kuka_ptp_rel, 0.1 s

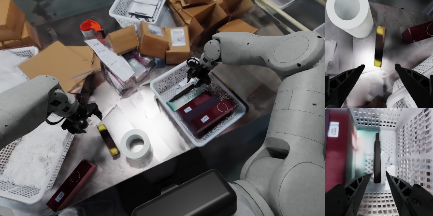R joints -162 47 115 -68 44 -20 46, 467 -318 62, 4 29 -96, 97 21 10, 43. L joints 154 59 -123 -83 -12 -42 -47, 428 198 127, -15 -10 -98, -27 96 -5, 82. Camera 117 6 808, 36 -16 -92, -41 -91 0

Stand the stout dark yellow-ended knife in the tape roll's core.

R: GRIP(43.9)
L: PTP_REL {A1 0.38, A2 1.71, A3 0.64, A4 1.03, A5 -0.10, A6 -1.68, A7 0.30}
